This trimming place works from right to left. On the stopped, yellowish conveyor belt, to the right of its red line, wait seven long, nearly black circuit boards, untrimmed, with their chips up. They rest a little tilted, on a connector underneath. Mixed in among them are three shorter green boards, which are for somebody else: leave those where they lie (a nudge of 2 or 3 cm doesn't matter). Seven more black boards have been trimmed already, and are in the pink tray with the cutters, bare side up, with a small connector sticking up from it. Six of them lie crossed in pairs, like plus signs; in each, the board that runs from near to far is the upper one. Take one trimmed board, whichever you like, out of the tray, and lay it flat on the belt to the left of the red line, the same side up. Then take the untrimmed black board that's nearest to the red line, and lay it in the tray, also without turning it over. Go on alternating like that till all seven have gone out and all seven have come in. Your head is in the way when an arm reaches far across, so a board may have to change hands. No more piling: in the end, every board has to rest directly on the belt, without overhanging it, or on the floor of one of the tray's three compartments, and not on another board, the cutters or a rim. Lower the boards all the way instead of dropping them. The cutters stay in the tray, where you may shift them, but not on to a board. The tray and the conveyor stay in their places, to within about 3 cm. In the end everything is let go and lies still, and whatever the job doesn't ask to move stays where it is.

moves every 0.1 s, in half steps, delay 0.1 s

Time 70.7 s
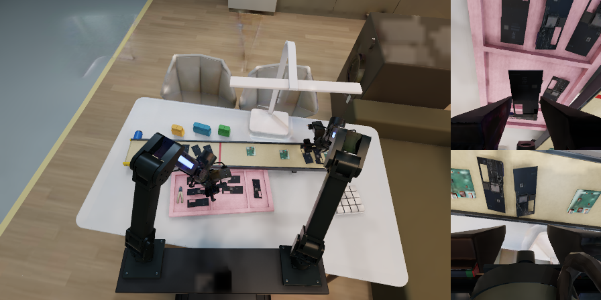C557 R603737408494590543401500486051 L488748363533594510470500595036

L374492583499442502490
L374492587499440502490
L375492590501440503490
L373494584499440502490
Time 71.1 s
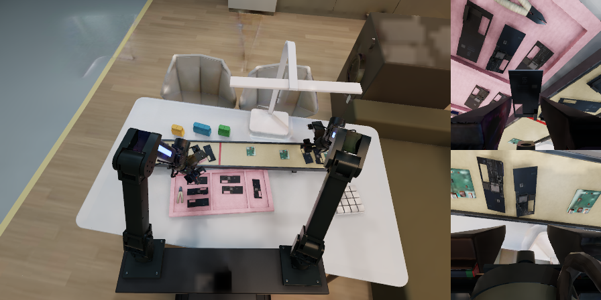C557 R603737408494590543401500486051 L464746379527594521437501577036

L372494582499440502490
L371494583499440502490
L370496583499440502490
L371494581499440502490
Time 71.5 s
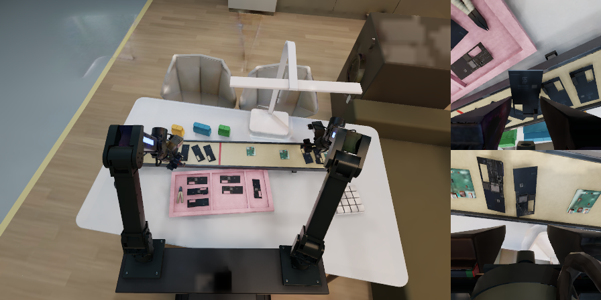C557 R603737408494590543401500486051 L440745395517594530413501549036

L371502579499440502490
L371508579497440501490
L400532557497452501490
L428552538496464503490
